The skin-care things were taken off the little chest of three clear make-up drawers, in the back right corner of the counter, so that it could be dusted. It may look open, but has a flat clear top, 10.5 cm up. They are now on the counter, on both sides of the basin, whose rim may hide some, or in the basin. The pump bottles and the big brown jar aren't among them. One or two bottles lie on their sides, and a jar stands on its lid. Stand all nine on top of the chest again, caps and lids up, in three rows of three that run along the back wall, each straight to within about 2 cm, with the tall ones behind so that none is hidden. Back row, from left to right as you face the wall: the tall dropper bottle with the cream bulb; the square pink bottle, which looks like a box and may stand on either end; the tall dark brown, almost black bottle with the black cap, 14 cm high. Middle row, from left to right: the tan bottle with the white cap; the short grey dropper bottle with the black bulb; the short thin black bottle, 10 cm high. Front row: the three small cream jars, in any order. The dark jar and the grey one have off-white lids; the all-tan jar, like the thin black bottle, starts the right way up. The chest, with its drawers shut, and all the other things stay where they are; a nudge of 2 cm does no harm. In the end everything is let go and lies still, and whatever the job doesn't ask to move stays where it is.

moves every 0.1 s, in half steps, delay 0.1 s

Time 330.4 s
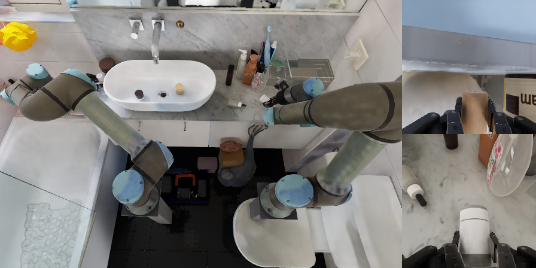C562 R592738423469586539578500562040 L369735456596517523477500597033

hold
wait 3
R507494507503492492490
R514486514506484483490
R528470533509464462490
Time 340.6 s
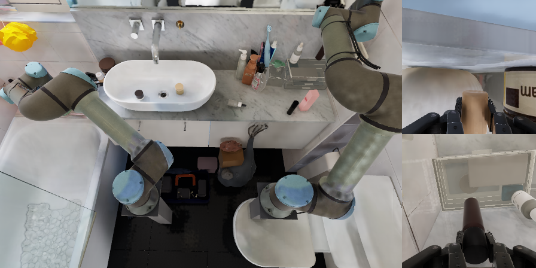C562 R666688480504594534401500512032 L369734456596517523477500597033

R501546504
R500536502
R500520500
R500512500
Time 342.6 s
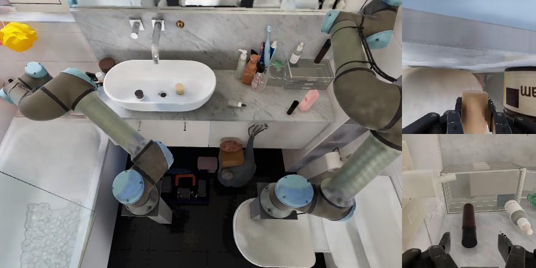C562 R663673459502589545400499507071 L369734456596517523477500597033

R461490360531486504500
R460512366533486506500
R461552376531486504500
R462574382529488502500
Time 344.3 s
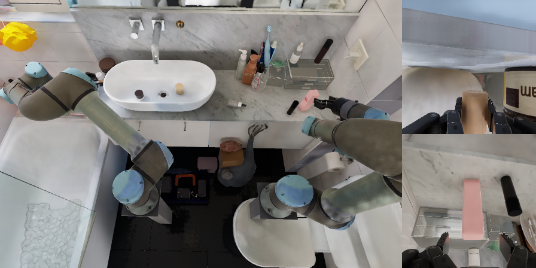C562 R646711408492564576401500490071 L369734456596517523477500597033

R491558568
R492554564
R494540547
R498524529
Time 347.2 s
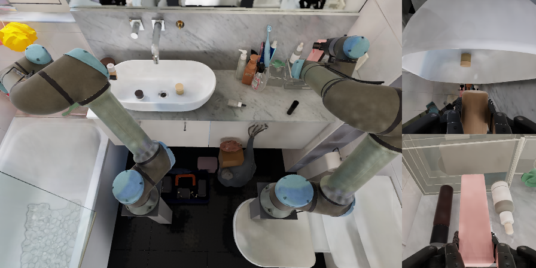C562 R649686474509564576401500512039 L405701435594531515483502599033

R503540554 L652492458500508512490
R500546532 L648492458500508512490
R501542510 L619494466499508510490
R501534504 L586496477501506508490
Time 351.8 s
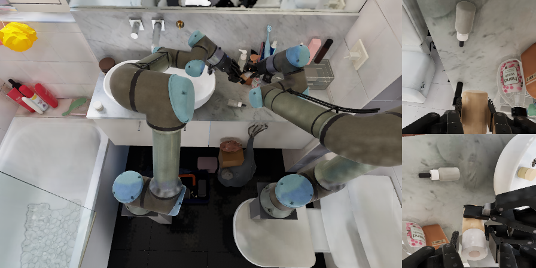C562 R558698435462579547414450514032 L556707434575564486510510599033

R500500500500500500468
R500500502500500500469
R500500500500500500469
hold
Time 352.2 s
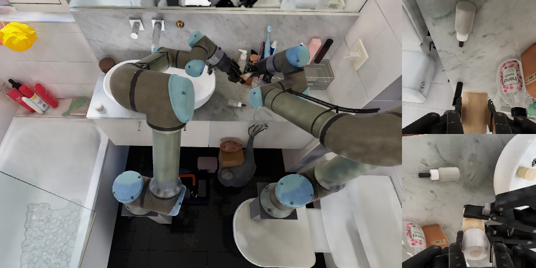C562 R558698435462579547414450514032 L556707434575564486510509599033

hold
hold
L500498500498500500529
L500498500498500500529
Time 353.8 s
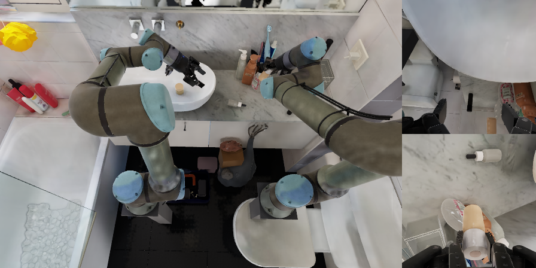C562 R590696440485586549407471523032 L501697422575565489510505599075

R643506576498514470490 L349500459504500503500
R638506583498514470490 L350502461
R631506594498512472490 L350506467504498503500
R626508598499512474490 L349508471
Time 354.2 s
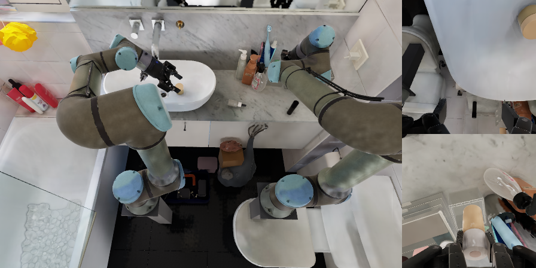C562 R616697455506587548406489532032 L473698416574567491509503600075

R603518591497510480490 L348512478503500504500
R583528576498508484490 L346512482503500504500
R546542546499504492490 L347516488503500506500
R524550527 L347518490
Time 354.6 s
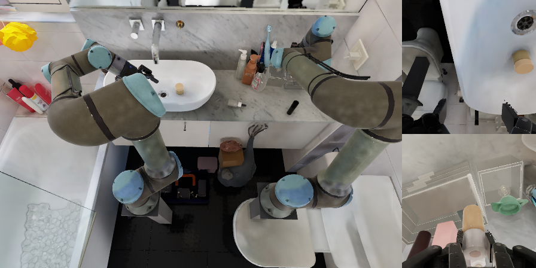C562 R632702470518586547407500537032 L445700412572569493509501600075

R505544509 L348520498501498506500
R503536504 L347522502
R500518500 L347524506501498506500
R500510500 L348528508501500506500
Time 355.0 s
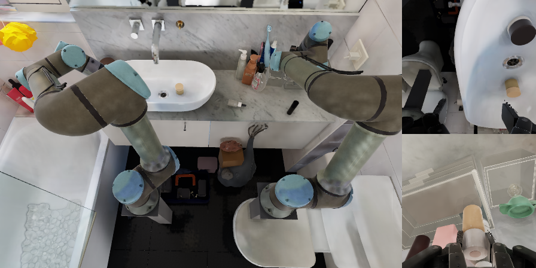C562 R633708471518586547407500537032 L417704413570571494508500600075

L350528510501500508500
L348528512499500506500
L348530512499498506500
L350532512499498506500
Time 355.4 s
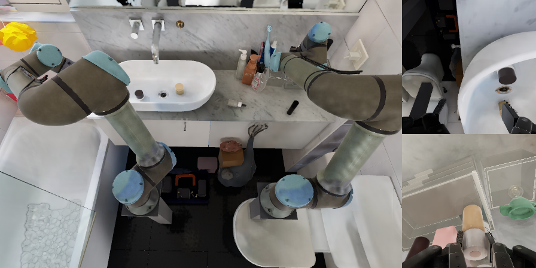C562 R633708471518586547407500537032 L389709415567574494508501600075

L354544511501498506500
L357554515501498504500
L373578519500496502500
L388592521500494502500
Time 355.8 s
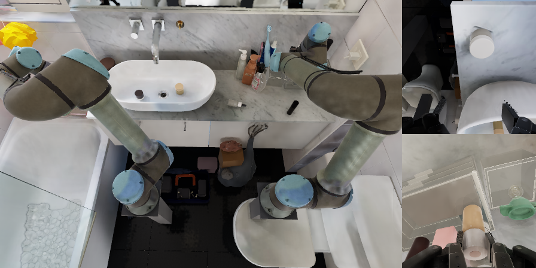C562 R633708471518586547407500537032 L363719418565576496506500600075

L421584516
L445564511500496500500
L474532505
L488514502
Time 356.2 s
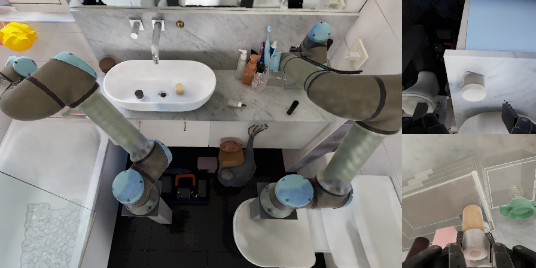C562 R633708471518586547407500537032 L351732421565576498503500600075

hold
hold
hold
R500500500500500500520 L516516500
R500498500500500500520 L532532500
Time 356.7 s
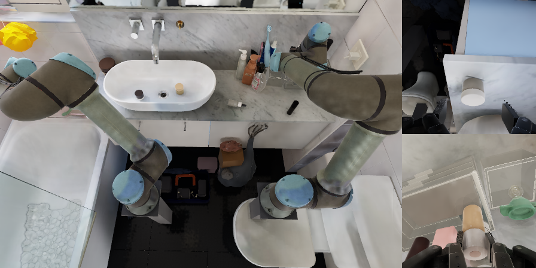C562 R633708471518586547407500537032 L352732421565576498503500600075

R497484490500500500520 L551554501
R494468483500500500512 L559560500
R487446459502496500500 L551556501
R483438444504492499500 L538542501
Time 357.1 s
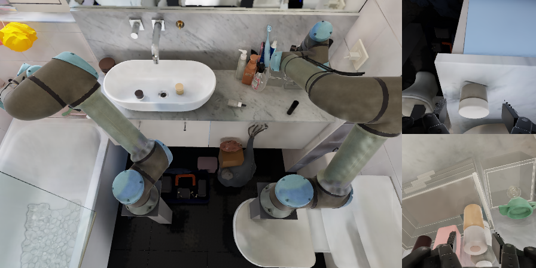C562 R632704468518586547407499537051 L361743420565576498503500600075

R482464412514480502507 L524524501
R484496393523468507507 L520520499
R491532370531456508507 L510510501500500500460
R492546364533452506500 L504504501500500502460
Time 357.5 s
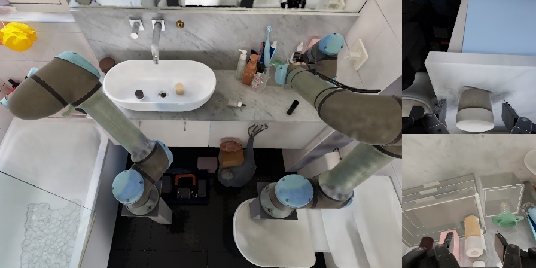C562 R629702449506580560402493519058 L365747421565576498503500600074

R498562359536448501500 L502500500500500500460
R500564363538448501500 L502500500500500500460
R503574369536448499500 L502486500500500500460
R503582370534450498500 L502476500500500500460
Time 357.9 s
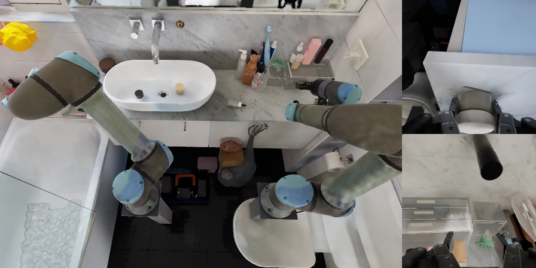C562 R629714424482564575402492484058 L365747421564576498503500600046

R504590380528454496500 L502452500500500500460
R503592389524458497500 L500440502
R503574419516468498500 L498454502
R502554439512478498500 L500480502
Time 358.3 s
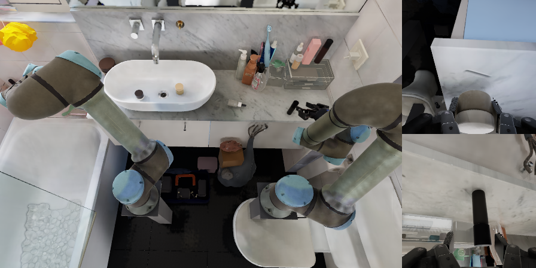C562 R629730403462552577410498457058 L365739420565576498503500600046

R501524474506490499500
R500510488
hold
hold
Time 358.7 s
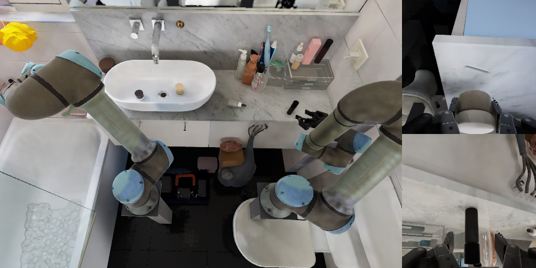C562 R630733400459550576412500453058 L365738421565576498503500600046

R492508517 L501472496
R484518534 L503448492498500498490
R473532554 L510400485495500495490
R470538560 L515374480493500493490
R473534552 L548372480493500493490
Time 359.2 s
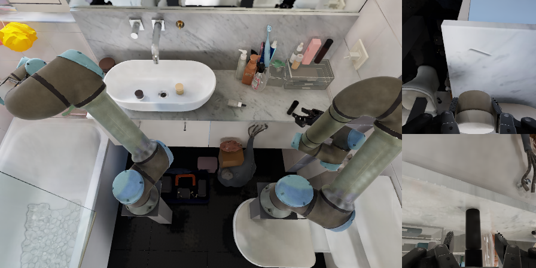C562 R626738408459550576412500453058 L367723419567574496503503600046

R479526539 L574392482495500495490
R485516524 L616428489498502498490
R488512520 L636448494498504500490
R495506511500500500460 L651472498500506502490
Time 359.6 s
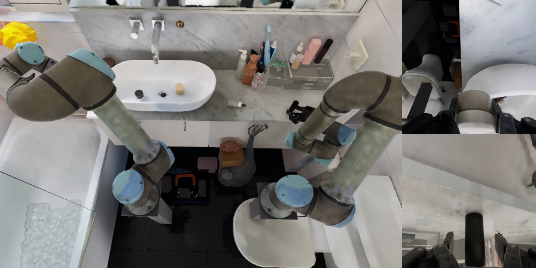C562 R623741413459550576412500453058 L385707416568573494504505600046

R499504506500500500460 L651480500
R498500502500500500460 L651486500503504504490
R498500500500500500460 L654486502501504504490
R498488500500500500474 L649486501501506504490
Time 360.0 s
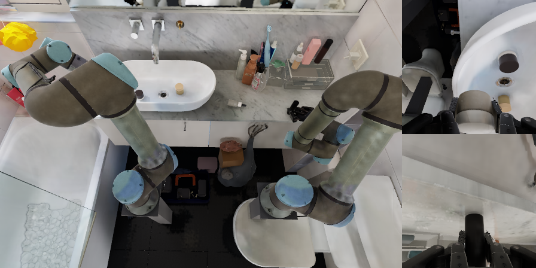C562 R622742414459550576412500453026 L413704416566574492507504600046

R500476500500500500474 L649488501
R500454502500500500475 L617490499500504502490
R500442500 L587492501
R500456500 L540496501
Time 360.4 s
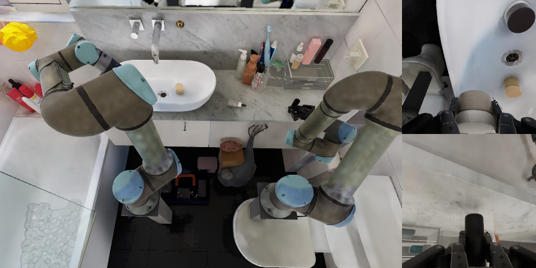C562 R622735414459550576412499453026 L436702416565575491509504599046

R500482500 L516500500
hold
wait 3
R512490515502506500490 L526500499502502500490
R522482529502514500490 L552500499
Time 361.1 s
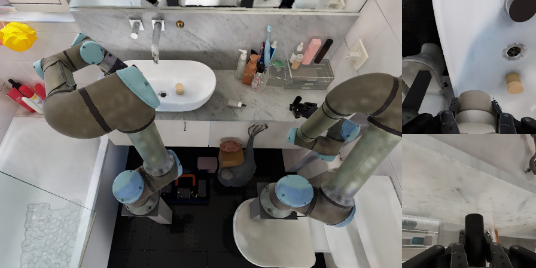C562 R623733415459550577412500453026 L439702416565575491509504599046

R546462560502528500490 L605498498504504501490
R563448580502538502490 L633498497504504503490
R578436599504546501490 L656498494506506503490
R582436602502550502490 L657500495506506503490
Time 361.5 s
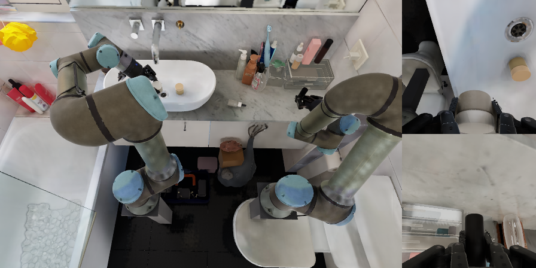C562 R634724428477549584403500474026 L461702416564577491512501599046

R582436604502552500490 L659502495506506503490
R584434604500554500490 L659504497504506503490
R583440606500554500490 L659508497504506501490
R585442608498556502490 L657512499502506500490
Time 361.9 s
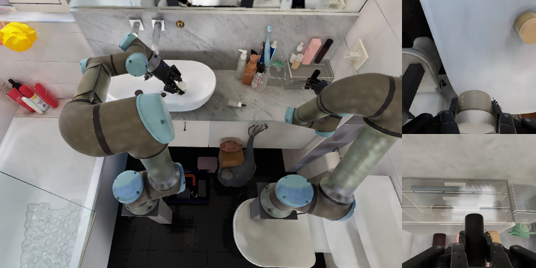C562 R650713447507548587400500508026 L490702415562578492516498599046

R581454606498554500490 L658520501502506500490
R578462605498554500490 L656524504502506500490
R560490585498540500490 L656530508502506498490
R545514567498528500490 L654534508499506496490
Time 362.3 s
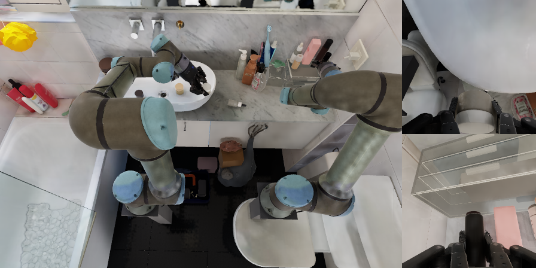C562 R664706466535549580409500541026 L518707416562578491520496598046

R523536537498510500490 L654538508499508496490
R511542525 L652540508500508498490
R503538508 L650546508498506498490
R503530504 L650552508498506498490
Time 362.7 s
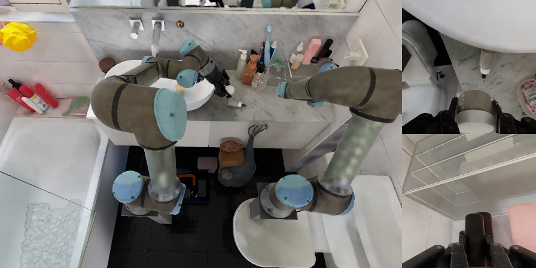C562 R667713472538550578410500544026 L546714418563577488524496597046

R502514500 L648560507498506498490
R500506500 L646566507498506498490
L638576506496504501490
L636582506494504501490
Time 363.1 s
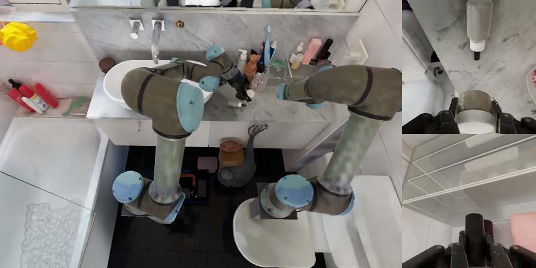C562 R667715472538550578410500544026 L573725419563576484527497596046

L620586504494504503490
L605586502
L566574497
L536564495
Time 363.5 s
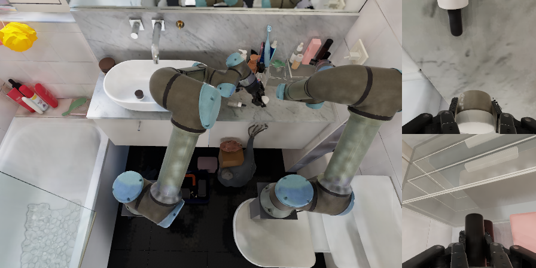C562 R667715472538550578410500544026 L592740420562576482529500596046

L510546497
L506536497
L502518498
L502510498
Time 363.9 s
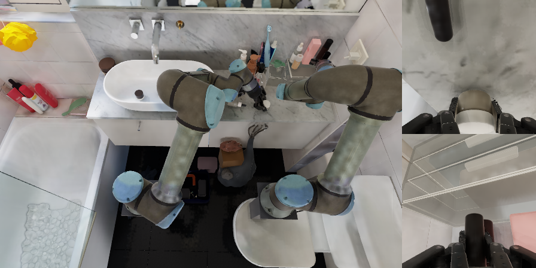C562 R667715472539550578410500544026 L593747420562576482529500596046

L502504498
L502504498
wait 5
R500500500500500500520 L500500500500500500517
R500500500500500500520 L500500500500500500517
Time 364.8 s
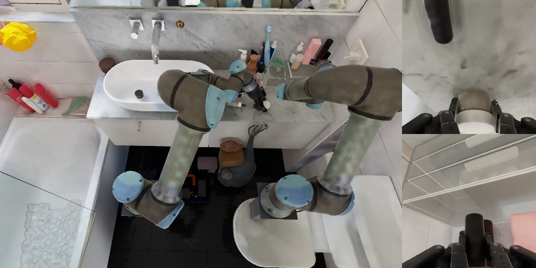C562 R667715472538550578410500544026 L593747420562576482529500596046

R494492487500500500520 L488488504500500500517
R486484474500500500511 L479474507500500500512
R467470446499504504500 L449442513500498500500
R450464430497506506500 L428418518500496500500
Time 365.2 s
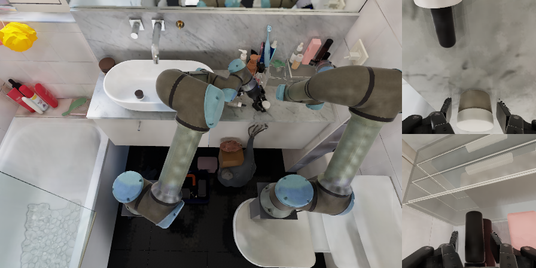C562 R665712467539550577411500545046 L590744420561577481529500596063

R419478420491516521519 L397406518499486504513
R397498425484524534519 L383410515497476508514
R374518430480534547518 L368416509496466513513
R368528435478536549505 L366422508496464515500
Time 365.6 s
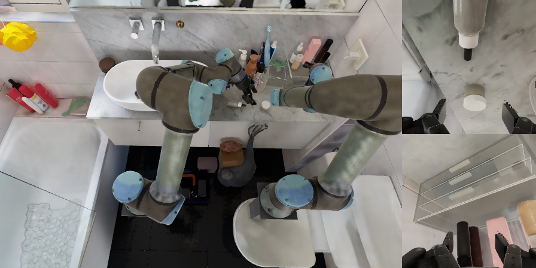C562 R647711453538564567419488557065 L569728423560579488516503599076

R365534439476540550500 L363428504494462517500
R363534441476542550500 L361432504494460517500
R360532446476544550500 L355442505494458515500
R358532450476544548500 L353450505494458513500
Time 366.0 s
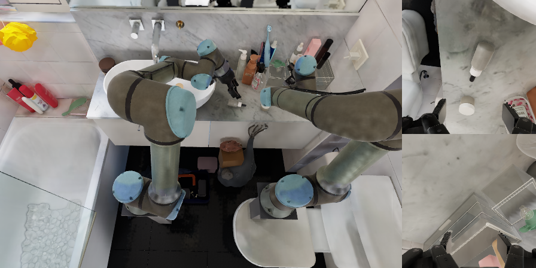C562 R622717441529584546444476579065 L544716423553585499490507599076

R359532452474544548500 L349464506494456513500
R359532454474544548500 L349472504494454513500
R357532456474544548500 L345488504494454513500
R355532459474544548500 L345496504493454511500
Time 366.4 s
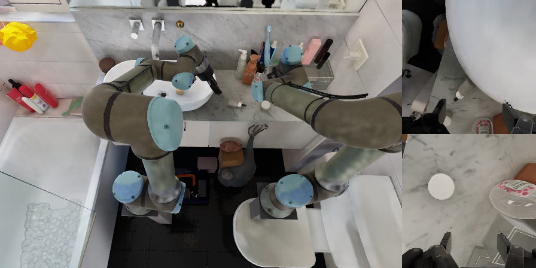C562 R595723433511596525476478595065 L516711424544589509462510592076

R356534462477542552500 L347508504493454509500
R354534465477542553500 L347512504493452509500
R363532472480540551500 L347518506493452509500
R371532473480538547500 L347520506493452509500
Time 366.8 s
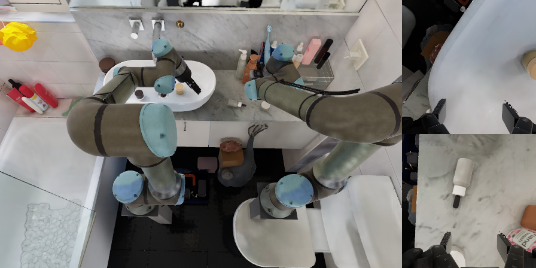C562 R569729426483598511508490599065 L488713425535592516436511576076

R407524480487528536500 L348522508493452509500
R433518485489520526500 L348522510491452509500
R471508494495508511500 L348524512491450509500
R488504498 L349524514491450511500
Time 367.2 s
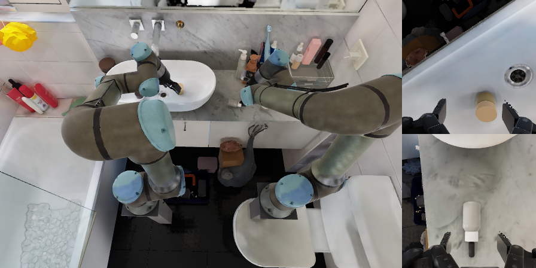C562 R555732423467594508524500597065 L461718427523595520415510552076

L349526518492448513500
L350526522490448513500
L356524523491450511500
L364524522491454511500
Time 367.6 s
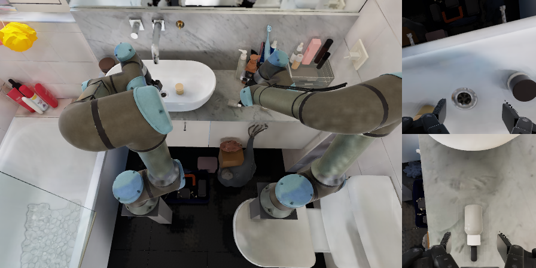C562 R555732423467594508523500597065 L433723430509598520402505521076

L395518516493464509500
L425512512495474507500
L464504505499488504500
L484500502
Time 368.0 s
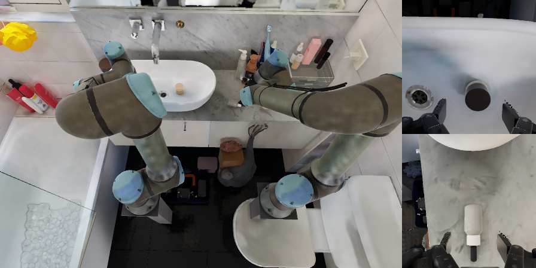C562 R555732423467594508523500597065 L418726433501599517400500503076

hold
hold
hold
R492518503 L501518504
R485536506 L501538508
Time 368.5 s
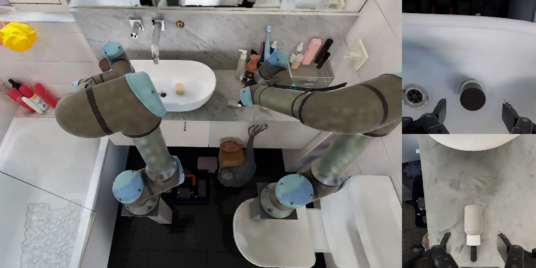C562 R555733423467594508523500597065 L418726433500598517400500503076

R475558507 L500562514
R475568507 L500570514
R478560505 L500562512
R484548502 L501548508
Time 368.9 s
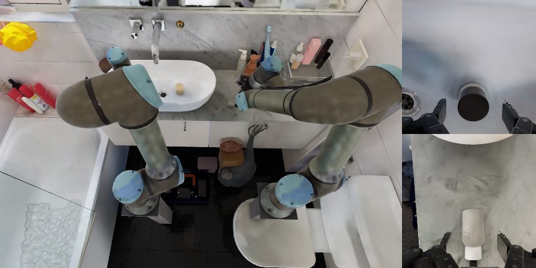C562 R550744425467594508523500597065 L418738435500598517400500503076

R490530499 L501532504
R492524501 L501526504
R496510501500500500460 L500514502500500500460
R498506500500500500460 L502506502500500500460
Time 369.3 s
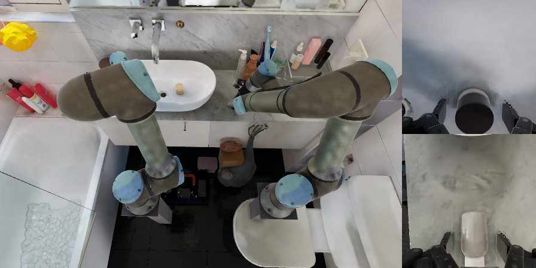C562 R549749425467594508523500597063 L418742436500598517400500503075

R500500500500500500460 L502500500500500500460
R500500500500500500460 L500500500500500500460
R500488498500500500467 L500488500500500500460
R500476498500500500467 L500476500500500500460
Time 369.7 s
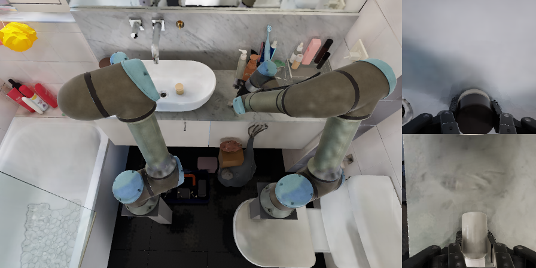C562 R549748425467594508523500597033 L418742436500599517400500503046

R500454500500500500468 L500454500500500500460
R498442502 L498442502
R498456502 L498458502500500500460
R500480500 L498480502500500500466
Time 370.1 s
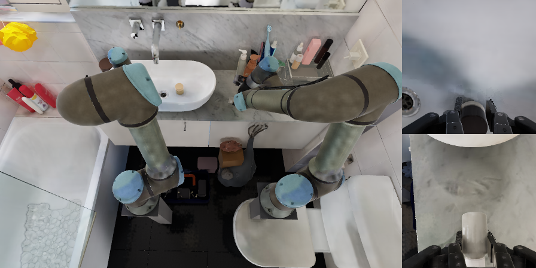C562 R549740425467594508523500597033 L418734436500599517400500503020

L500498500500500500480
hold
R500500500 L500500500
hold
